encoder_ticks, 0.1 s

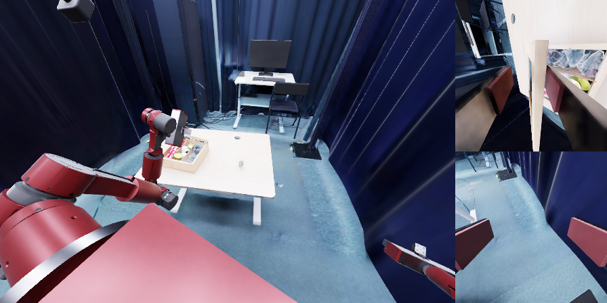R joints 114 -76 -83 -89 16 67 -7, 630 -437 -14, 74 -2 -67, -3 -100 0, 92. L joints -118 -79 90 -132 -1 115 76, 573 572 230, 70 17 -69, -67 -16 -72, 38. Torso joints 431. Base. Head 31 39. Camera 83 30 674, 67 40 -63, 51 -86 0
3348,1186,1106,1041,2233,2810,1974,92,707,1152,3077,549,2040,3351,2916,38,431,0,0,2048,2404,2491

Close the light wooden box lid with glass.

3348,1186,1106,1041,2233,2810,1974,92,730,1146,3074,528,2048,3333,2918,37,431,0,0,2048,2403,2490
